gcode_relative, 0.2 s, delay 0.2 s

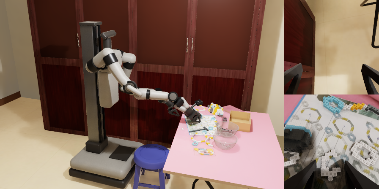R 712 -48 18, 54 45 -71, 64 -77 0, 42. L 518 279 -88, 73 14 -67, 1 -98 -20, 89. Base. Camera 940 -1771 820, -32 88 -34, 94 34 0

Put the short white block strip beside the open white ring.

T1 G91 G1 X-0.8 Y2.8 Z28.4 A0.7 B-0.6 C0.1 S42.4
